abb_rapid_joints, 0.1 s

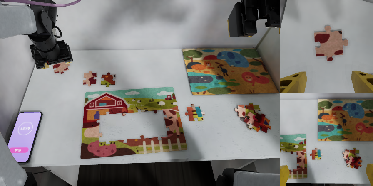R joints -12 77 98 -83 -6 -12, 277 -270 321, 49 0 -87, 2 -100 1, 94. L joints -1 113 80 -39 -9 -18, 437 244 66, 32 14 -94, 32 -95 -3, 56. Camera -37 -8 571, 56 -4 -83, -5 -100 2
T_ROB_R: MoveAbsJ [-11.7,76.6,98.2,-82.8,-5.9,-11.5], vmax, fine, tool0;
T_ROB_R: g_MoveTo 94.4;
T_ROB_L: MoveAbsJ [-1.3,112.5,80.3,-39.0,-8.6,-18.2], vmax, fine, tool0;
T_ROB_L: g_MoveTo 55.6;

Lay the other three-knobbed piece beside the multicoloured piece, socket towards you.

T_ROB_L: MoveAbsJ [-1.0,113.5,81.0,-34.2,-9.7,-20.3], vmax, fine, tool0;
T_ROB_L: g_MoveTo 56.0;
